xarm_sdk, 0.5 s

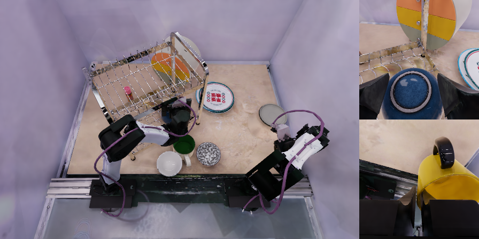R 106 -446 98, 22 8 -97, 33 -94 0, 6. L 380 31 143, 98 18 -7, 18 -98 -3, 87. Camera -172 8 955, 49 0 -87, 0 -100 0
right.set_servo_cartesian([105.7, -445.9, 98.0, -180.0, -13.5, 19.4])
right.set_gripper_position(54)
left.set_servo_cartesian([379.9, 31.3, 143.4, -153.2, -85.8, -16.4])
left.set_gripper_position(841)

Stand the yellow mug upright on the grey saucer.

right.set_servo_cartesian([111.7, -453.4, 116.5, -183.1, -14.6, 20.2])
right.set_gripper_position(0)
left.set_servo_cartesian([378.5, 33.3, 137.3, -145.2, -85.1, -23.8])
left.set_gripper_position(850)
